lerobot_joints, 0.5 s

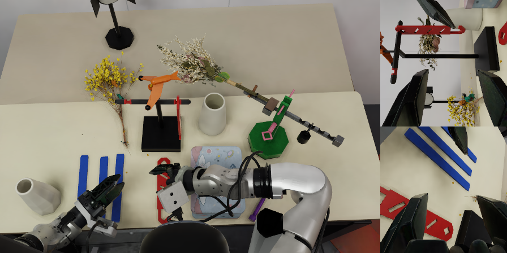R joints -82 -49 84 -26 23 16 12, 240 72 99, 19 78 -59, 70 31 64, 49. L joints -31 98 -74 -13 31 -14 60, 239 158 113, 67 -75 -1, 0 1 -100, 49. Camera -9 -3 864, 46 -2 -89, -5 -100 -1
{"right_j1.pos": -82.1, "right_j2.pos": -49.2, "right_j3.pos": 84.3, "right_j4.pos": -26.3, "right_j5.pos": 23.4, "right_j6.pos": 15.8, "right_j7.pos": 12.2, "right_grip.pos": 60, "left_j1.pos": -30.8, "left_j2.pos": 97.6, "left_j3.pos": -74.4, "left_j4.pos": -13.5, "left_j5.pos": 30.8, "left_j6.pos": -14.5, "left_j7.pos": 60.5, "left_grip.pos": 60}

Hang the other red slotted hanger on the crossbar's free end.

{"right_j1.pos": -92.9, "right_j2.pos": -43.0, "right_j3.pos": 89.5, "right_j4.pos": -18.5, "right_j5.pos": 19.0, "right_j6.pos": 11.2, "right_j7.pos": 31.8, "right_grip.pos": 59, "left_j1.pos": -30.8, "left_j2.pos": 97.6, "left_j3.pos": -74.4, "left_j4.pos": -13.5, "left_j5.pos": 30.8, "left_j6.pos": -14.5, "left_j7.pos": 60.5, "left_grip.pos": 59}
